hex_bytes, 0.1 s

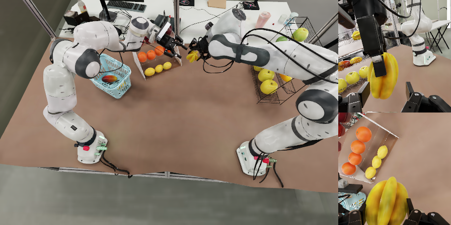R 154 735 740, -38 89 25, 80 45 -40, 62. L 91 733 762, 84 28 -47, -53 23 -81, 65. Camera 1112, 1 90 44, 100 -1 0

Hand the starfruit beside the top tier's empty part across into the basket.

800800800800800800C178018038037F180E80546B
